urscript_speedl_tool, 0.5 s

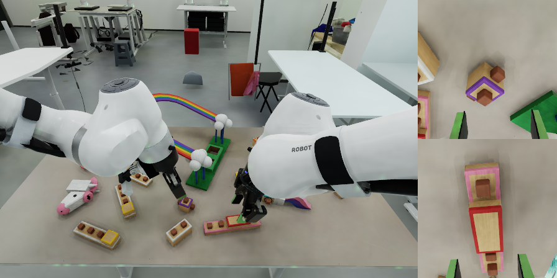R 89 510 346, -26 97 -4, 17 1 -99, 54. L -72 498 413, 23 97 11, -43 0 90, 53. Camera 584, 1 61 79, 100 -2 0

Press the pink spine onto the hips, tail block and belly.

speedl(in_tool([0.002, 0.001, 0.060, 0.00, 0.00, 0.00]), a=5) # right
rq_move(86) # right
speedl(in_tool([0.001, -0.002, -0.001, 0.01, 0.00, 0.00]), a=5) # left
rq_move(91) # left
